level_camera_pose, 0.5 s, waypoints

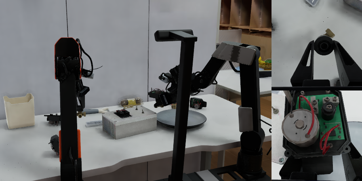R 102 438 1379, -59 55 58, 70 0 71, 47. L -221 411 1272, 15 95 29, 84 3 -54, 30. Camera 528, 0 26 96, 100 0 0
R526609595441555558570500571047 L445603568515595529584503446030

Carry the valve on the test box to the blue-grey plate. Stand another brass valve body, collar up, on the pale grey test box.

R534615599439554558569500573032 L462598564515594530583505445016
